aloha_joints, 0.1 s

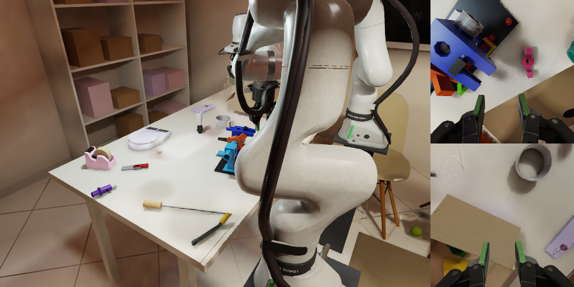R joints 25 16 -16 -108 5 123 -109, 610 -375 214, 0 0 -100, 89 46 0, 34. L joints -64 12 6 -121 -4 134 -23, 298 -16 168, -1 -3 -100, -51 -86 3, 44. Camera -104 936 642, 49 -73 -48, -83 -55 -1
[-1.117, 0.216, 0.096, -2.104, -0.061, 2.335, -0.405, 0.51, 0.436, 0.286, -0.283, -1.882, 0.094, 2.149, -1.903, 0.39]

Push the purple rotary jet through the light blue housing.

[-1.060, 0.123, 0.123, -2.211, -0.058, 2.344, -0.229, 0.52, 0.436, 0.286, -0.283, -1.882, 0.094, 2.148, -1.903, 0.39]
